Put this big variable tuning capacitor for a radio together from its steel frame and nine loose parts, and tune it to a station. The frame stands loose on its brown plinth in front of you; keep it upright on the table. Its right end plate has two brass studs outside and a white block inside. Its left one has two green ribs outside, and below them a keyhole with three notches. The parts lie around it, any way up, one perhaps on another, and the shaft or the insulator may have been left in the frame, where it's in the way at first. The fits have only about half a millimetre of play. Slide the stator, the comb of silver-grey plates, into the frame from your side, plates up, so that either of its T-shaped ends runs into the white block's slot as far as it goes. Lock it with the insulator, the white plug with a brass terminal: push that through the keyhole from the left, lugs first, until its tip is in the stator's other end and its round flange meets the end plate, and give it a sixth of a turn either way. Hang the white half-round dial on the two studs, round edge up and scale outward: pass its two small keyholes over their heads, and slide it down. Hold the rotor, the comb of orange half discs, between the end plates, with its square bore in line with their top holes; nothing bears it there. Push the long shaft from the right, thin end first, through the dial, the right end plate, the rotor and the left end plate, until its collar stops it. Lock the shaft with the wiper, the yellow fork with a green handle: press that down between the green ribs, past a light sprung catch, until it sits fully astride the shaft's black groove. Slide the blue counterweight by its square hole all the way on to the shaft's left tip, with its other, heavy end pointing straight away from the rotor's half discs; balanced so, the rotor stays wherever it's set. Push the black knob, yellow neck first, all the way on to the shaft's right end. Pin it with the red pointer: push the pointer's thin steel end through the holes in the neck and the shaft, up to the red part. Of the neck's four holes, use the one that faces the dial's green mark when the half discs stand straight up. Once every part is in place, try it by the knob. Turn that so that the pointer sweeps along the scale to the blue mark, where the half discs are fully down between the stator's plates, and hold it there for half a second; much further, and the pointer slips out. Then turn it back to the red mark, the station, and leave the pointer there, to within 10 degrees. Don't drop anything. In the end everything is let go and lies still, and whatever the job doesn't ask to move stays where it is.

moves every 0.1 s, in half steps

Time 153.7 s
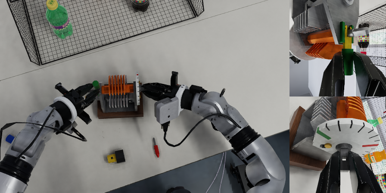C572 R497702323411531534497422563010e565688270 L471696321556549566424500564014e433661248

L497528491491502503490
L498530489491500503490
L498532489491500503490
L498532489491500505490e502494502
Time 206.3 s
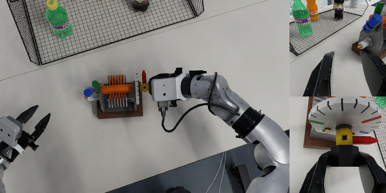C572 R503704324428566522494463593032e564672278 L439699308553520582584500446033e429679228

R503504496443502499490
R503504496445502499490
R500502498456502499490
R502502498464502498490
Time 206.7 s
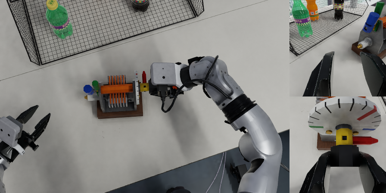C572 R503704323429570504494489599032e557670281 L439699308553520582584500446033e429679228

R502502500480502499490
R502502500492502501490
hold
hold
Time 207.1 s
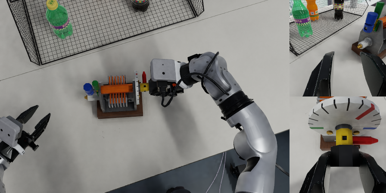C572 R503704323429570498494497600032e555669282 L439699308553520582584500446033e429679228

hold
R500500500
R498500500500498502490
hold
hold
